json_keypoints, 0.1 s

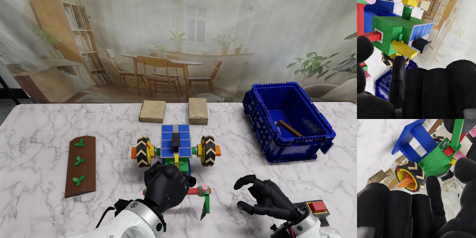R 346 -181 123, -4 100 -6, -100 -4 -3, 30, tips -18 -137 198, -6 -170 192, -30 -137 94, -13 -136 82, 2 -128 80. L 343 20 203, 46 17 -87, 79 -52 31, 38, tips -39 142 189, -27 181 184, -29 139 86, -18 136 76, 1 130 70. Camera 86 -10 715, 68 0 -73, -1 -100 0
{"right": {"points": [350.7, -300.4, 130.0, 370.8, -179.5, 124.1, 320.6, -181.7, 122.7], "thumb": [-17.9, -136.5, 197.8], "index": [-6.1, -169.9, 191.7], "middle": [-29.6, -137.4, 94.5], "ring": [-13.3, -136.4, 82.4], "little": [1.9, -128.4, 80.1]}, "left": {"points": [288.3, -0.3, 307.7, 366.1, 4.9, 212.0, 319.8, 35.5, 193.8], "thumb": [-39.0, 142.1, 188.5], "index": [-27.1, 181.1, 184.5], "middle": [-29.0, 138.9, 85.6], "ring": [-17.9, 135.9, 75.7], "little": [0.9, 130.2, 69.6]}}

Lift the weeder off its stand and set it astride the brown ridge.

{"right": {"points": [350.5, -300.2, 129.8, 372.6, -179.4, 124.0, 318.5, -181.7, 122.5], "thumb": [-17.4, -137.0, 197.6], "index": [-5.7, -169.2, 191.3]}, "left": {"points": [292.7, 10.5, 316.0, 374.0, -0.8, 223.1, 329.8, 36.9, 200.7], "thumb": [-38.5, 142.6, 188.4]}}
